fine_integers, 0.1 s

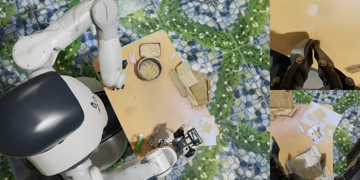R 453 -254 169, 79 10 -60, 13 -99 0, 126. L 223 124 11, 0 0 -100, 72 -69 0, 0. Camera 227 -128 1431, 5 14 -99, 92 -38 0
45311,-25391,16862,-27539,-1764,-13792,12620,22326,12372,1056,28876,12352,35,42

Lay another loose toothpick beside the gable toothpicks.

45311,-25391,16862,-27539,-1764,-13792,12620,22139,12468,1821,28921,12344,-13,0
